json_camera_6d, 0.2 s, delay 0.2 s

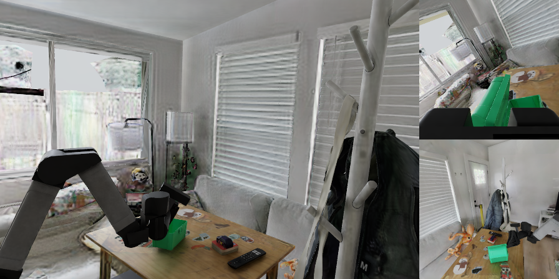R -174 257 933, -6 -13 99, 86 50 11, 10. Camera 502, 5 -99 -12
{"arm": {"position": [-0.174, 0.257, 0.933], "rotation": [0.511, -0.856, -0.080, 0.858, 0.502, 0.112], "gripper": 0.010}}

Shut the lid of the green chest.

{"arm": {"position": [-0.178, 0.270, 0.928], "rotation": [0.654, -0.757, -0.022, 0.750, 0.643, 0.154], "gripper": 0.006}}
